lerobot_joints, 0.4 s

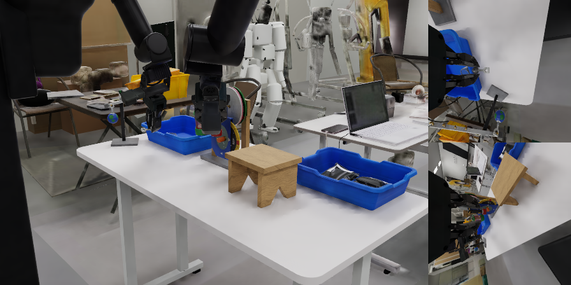R joints -96 -74 146 -125 118 4 14, 348 -165 242, 50 58 -64, -75 66 0, 40. L joints -93 14 -156 -77 -23 -9 -45, 451 290 109, 20 44 -88, 3 89 45, 21. Camera -436 -1059 540, 64 71 -30, 75 -67 -1
{"right_j1.pos": -95.7, "right_j2.pos": -73.8, "right_j3.pos": 146.1, "right_j4.pos": -125.1, "right_j5.pos": 118.2, "right_j6.pos": 3.8, "right_j7.pos": 14.2, "right_grip.pos": 38, "left_j1.pos": -92.7, "left_j2.pos": 13.7, "left_j3.pos": -156.1, "left_j4.pos": -77.3, "left_j5.pos": -23.5, "left_j6.pos": -8.6, "left_j7.pos": -45.4, "left_grip.pos": 20}

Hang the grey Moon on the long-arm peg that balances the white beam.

{"right_j1.pos": -95.7, "right_j2.pos": -73.8, "right_j3.pos": 146.1, "right_j4.pos": -125.1, "right_j5.pos": 118.2, "right_j6.pos": 3.8, "right_j7.pos": 14.2, "right_grip.pos": 38, "left_j1.pos": -92.7, "left_j2.pos": 10.0, "left_j3.pos": -155.8, "left_j4.pos": -69.2, "left_j5.pos": -31.7, "left_j6.pos": -28.3, "left_j7.pos": -46.3, "left_grip.pos": 0}
